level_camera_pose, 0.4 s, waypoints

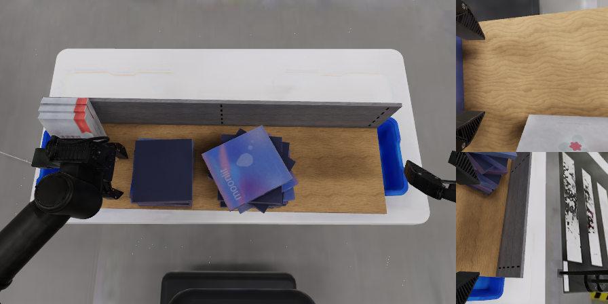R 370 618 185, -33 66 67, 94 23 23, 104. L -288 880 211, 10 100 2, 5 -3 100, 90. Camera 1002, 0 95 30, 100 0 0
R593654296467566567594523523104 L428720303510600502505497600090

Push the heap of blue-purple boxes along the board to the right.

R593655296 L430724304511599499503500600090
